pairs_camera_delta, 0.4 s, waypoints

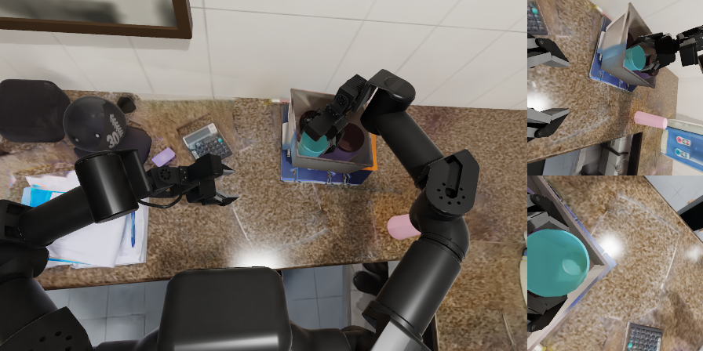R 152 -103 897, -30 46 83, -71 -69 13, 82. L -84 25 768, 68 5 73, 20 95 -25, 60. Camera 992, 11 -28 -96

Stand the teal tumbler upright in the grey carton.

R: position x=-1 y=+3 z=+9 rotation rx=-0.1 ry=+0.0 rz=-0.1 grip=+13 | L: position x=+0 y=+0 z=+0 rotation rx=+0.1 ry=+0.0 rz=+0.0 grip=-1
